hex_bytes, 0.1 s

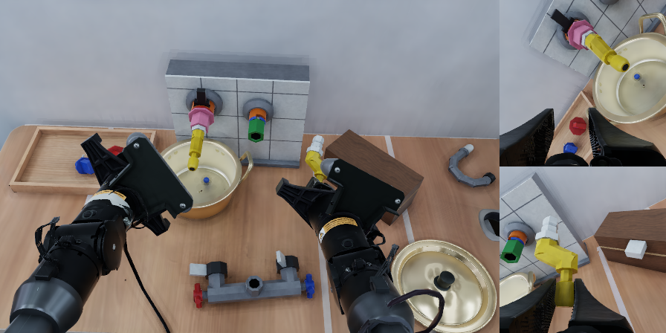R 108 552 419, -6 43 90, 86 48 -17, 17. L -163 518 435, 6 44 90, 55 74 -40, 33. Camera 702, 0 77 64, 100 0 0

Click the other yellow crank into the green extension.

77774C8559217338B6FFF8008008008027FA80DA25
